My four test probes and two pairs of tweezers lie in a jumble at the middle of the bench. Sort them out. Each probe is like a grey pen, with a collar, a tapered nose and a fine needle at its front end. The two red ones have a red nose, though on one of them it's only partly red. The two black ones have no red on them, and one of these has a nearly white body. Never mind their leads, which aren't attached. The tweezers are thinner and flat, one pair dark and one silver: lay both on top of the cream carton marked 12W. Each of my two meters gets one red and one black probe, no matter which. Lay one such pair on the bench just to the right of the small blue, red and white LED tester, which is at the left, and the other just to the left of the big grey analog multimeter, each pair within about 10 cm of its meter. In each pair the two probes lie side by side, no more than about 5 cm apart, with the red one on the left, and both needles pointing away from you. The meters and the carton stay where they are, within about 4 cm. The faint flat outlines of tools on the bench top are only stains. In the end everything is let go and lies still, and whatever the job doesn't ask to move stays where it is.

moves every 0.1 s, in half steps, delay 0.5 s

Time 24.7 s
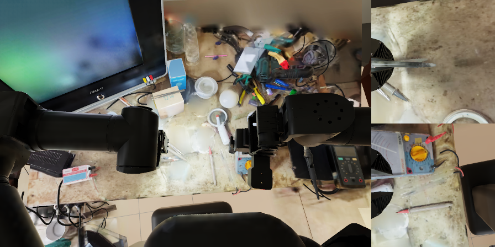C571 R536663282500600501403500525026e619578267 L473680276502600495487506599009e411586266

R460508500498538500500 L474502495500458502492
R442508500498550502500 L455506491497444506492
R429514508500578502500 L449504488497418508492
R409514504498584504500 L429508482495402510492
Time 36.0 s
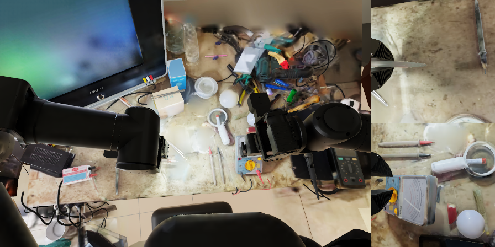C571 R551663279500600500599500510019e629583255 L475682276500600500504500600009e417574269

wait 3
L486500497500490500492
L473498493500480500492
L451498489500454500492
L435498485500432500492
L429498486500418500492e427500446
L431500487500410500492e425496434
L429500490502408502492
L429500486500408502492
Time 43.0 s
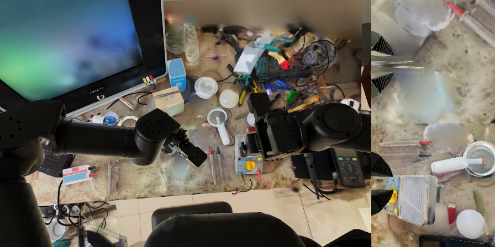C571 R551663279500600500599500510019e629583255 L490694290500600499432500426025e417596269

L500500498500500500492
L500500500500500500492
L500500500500500500492
L500490498
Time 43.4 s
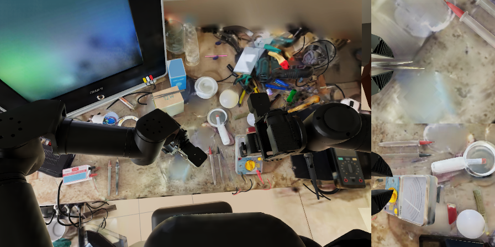C571 R551663279500600500599500510019e629583255 L490694290500600500432500427009e418596269

L500482498
L500458500
L500440502
L502442504
L502456502
L500476500
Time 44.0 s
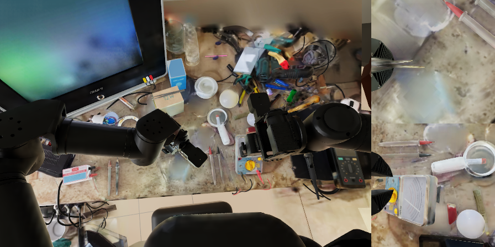C571 R551663279500600500599500510019e629583255 L490693290500600500432500427009e417594269

L500490500
hold
hold
L498484502500494500492
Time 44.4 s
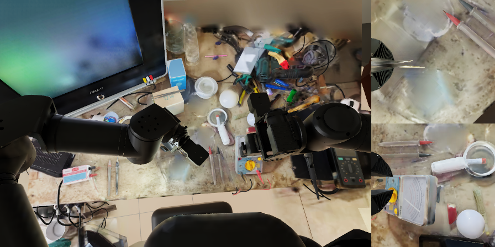C571 R551663279500600500599500510019e629583255 L490683290500600500432500427009e416590269

L497470508500486500492
L498442522500466500492
L497420530500446500492
L499412548502432498492
L498418556502424498492
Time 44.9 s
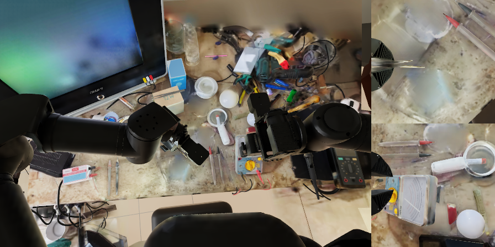C571 R551663279500600500599500510019e629583255 L490681290500600500433500426009e415589269

L492436574502420498492
L491452584500420498492
L485480601500432498492
L478484630502434500492e562462521
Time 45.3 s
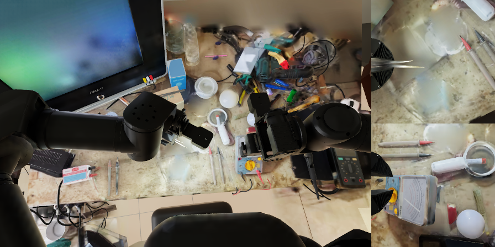C571 R551663279500600500599500510019e629583255 L488667296499600499465499406009e417587270

L475504622504462500492
L478534592500490500492
L485542549
L490540517
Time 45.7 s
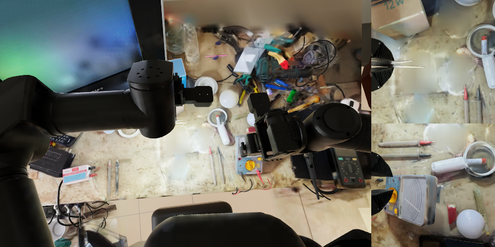C571 R551663279500600500599500510019e629583255 L486659311500600499516499401009e426584273

L500534500
L500524498e506500501
L500512502e506492501
L497502506
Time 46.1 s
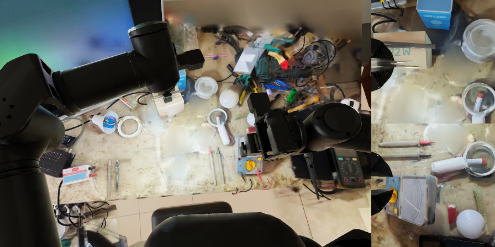C571 R551663279500600500599500510019e629583255 L482663331501600500532500405009e434582276

L500500504
hold
hold
hold
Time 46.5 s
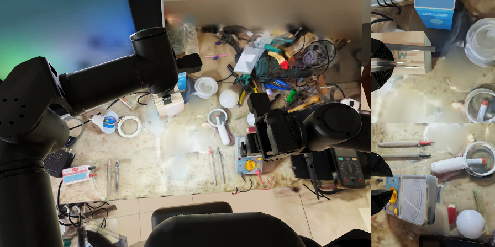C571 R551663279500600500599500510019e629583255 L482668330501600499532499405009e434583276

hold
L500500500502500500514
L500500500502500500511
L500500496498500500508
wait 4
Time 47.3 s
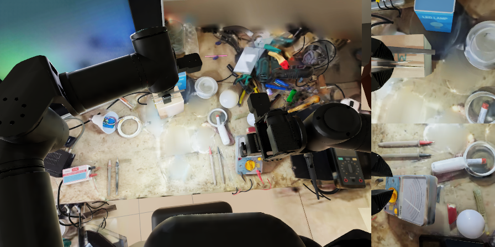C571 R551663279500600500599500510019e629583255 L482667331500600501532501405017e435582276

L502488500
L502476500
L495446487
L491422473
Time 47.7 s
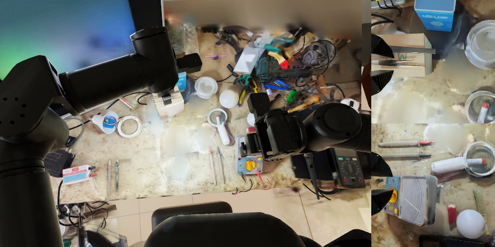C571 R551663279500600500599500510019e629583255 L482668331500600500532500405019e434582276

L480432442
L472458408e432480475
L477484419e448484478
L487488452
L492494481
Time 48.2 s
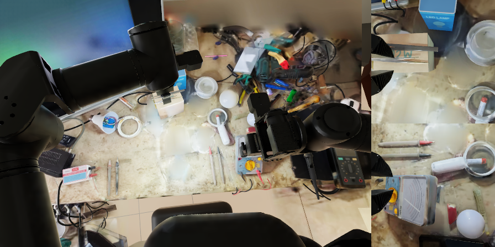C571 R551663279500600500599500510019e629583255 L481658328500600499532499405019e431578275

L497498494
hold
hold
hold
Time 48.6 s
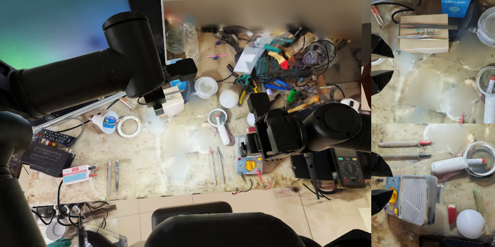C571 R551663279500600500599500510019e629583255 L477653313500600500532500405019e423573271

hold
hold
hold
hold
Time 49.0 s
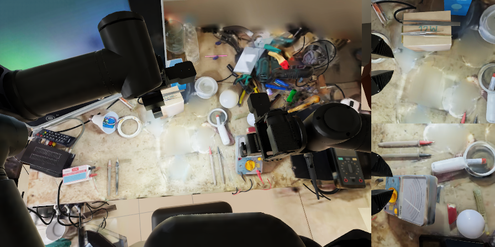C571 R551663279500600500599500510019e629583255 L477653313500600500532500405019e422573271

hold
hold
hold
hold
